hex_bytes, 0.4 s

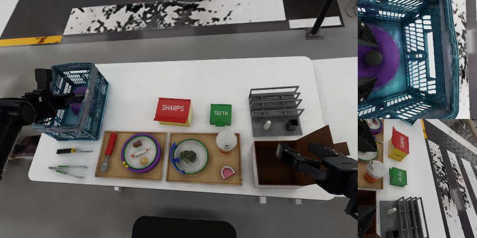R 197 574 169, -37 64 67, 90 42 9, 84. L -580 781 502, 10 78 61, 99 0 -15, 52. Camera 858, -15 90 41, 99 16 0

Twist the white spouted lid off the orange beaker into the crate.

80080080080080080020A8A6837312809807805759
